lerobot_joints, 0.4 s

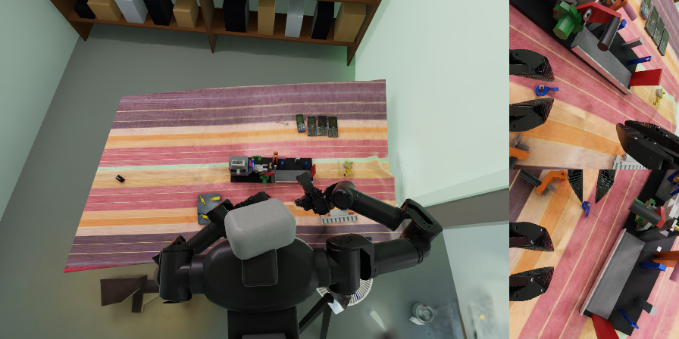R joints -28 -73 55 -134 -109 48 -52, 271 -217 97, 24 12 -96, 42 -91 -1, 23. L joints -1 27 -48 -126 2 58 -18, 282 -72 49, 29 -64 -71, -92 -40 -1, 24. Camera 66 0 1286, 30 0 -96, -5 -100 -2
{"right_j1.pos": -27.7, "right_j2.pos": -73.3, "right_j3.pos": 54.7, "right_j4.pos": -134.0, "right_j5.pos": -108.6, "right_j6.pos": 47.7, "right_j7.pos": -51.7, "right_grip.pos": 25, "left_j1.pos": -1.2, "left_j2.pos": 27.0, "left_j3.pos": -48.4, "left_j4.pos": -126.3, "left_j5.pos": 1.5, "left_j6.pos": 57.8, "left_j7.pos": -18.3, "left_grip.pos": 26}

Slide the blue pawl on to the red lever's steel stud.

{"right_j1.pos": -27.7, "right_j2.pos": -73.3, "right_j3.pos": 54.7, "right_j4.pos": -134.0, "right_j5.pos": -108.6, "right_j6.pos": 47.7, "right_j7.pos": -51.7, "right_grip.pos": 25, "left_j1.pos": -2.2, "left_j2.pos": 25.1, "left_j3.pos": -49.5, "left_j4.pos": -122.6, "left_j5.pos": 1.0, "left_j6.pos": 56.0, "left_j7.pos": -17.9, "left_grip.pos": 27}
